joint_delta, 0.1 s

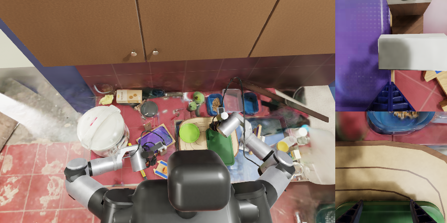R joints -37 -50 39 -93 -43 71 -47, 435 -271 80, 36 -1 -93, -2 -100 1, 60. L joints -41 57 -72 -115 33 56 71, 298 133 39, 26 -25 -93, -86 -50 -11, 2. Camera 8 49 1307, 41 -2 -91, -5 -100 -1

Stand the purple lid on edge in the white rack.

R486468471448464538511480 L471543524423541547487498
